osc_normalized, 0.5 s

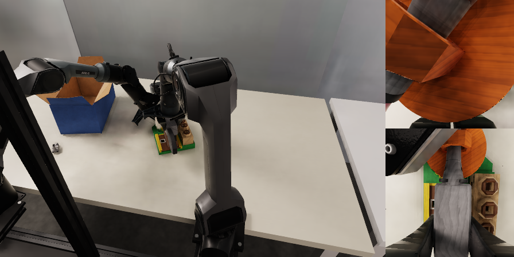R 322 -96 91, 20 10 -98, 46 -89 0, 34. L 433 -16 13, 17 -41 -90, -88 36 -33, 0. Camera -316 -294 630, 75 15 -64, 20 -98 1

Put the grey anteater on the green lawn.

[-0.065, -0.031, -0.006, 0.008, -0.001, 0.001, 1.00, 0.000, 0.000, 0.000, 0.000, 0.000, 0.008, 1.00]
